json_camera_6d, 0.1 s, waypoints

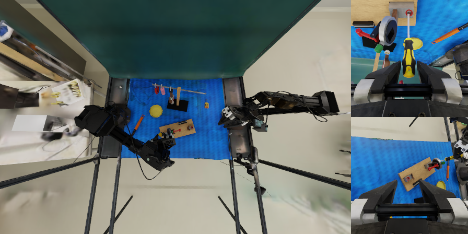R 258 43 534, -55 60 58, -83 -31 -46, 44. L -87 108 586, -15 -37 92, -97 25 -5, 28. Camera 802, 0 -20 -98
{"right": {"position": [0.258, 0.043, 0.534], "rotation": [0.098, 0.738, -0.668, -0.829, -0.311, -0.465], "gripper": 0.044}, "left": {"position": [-0.087, 0.108, 0.586], "rotation": [0.212, 0.892, 0.399, -0.966, 0.253, -0.052], "gripper": 0.028}}

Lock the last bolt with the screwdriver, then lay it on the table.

{"right": {"position": [0.258, 0.043, 0.534], "rotation": [0.091, 0.739, -0.667, -0.827, -0.318, -0.464], "gripper": 0.045}, "left": {"position": [-0.088, 0.110, 0.599], "rotation": [0.210, 0.891, 0.403, -0.966, 0.253, -0.057], "gripper": 0.014}}
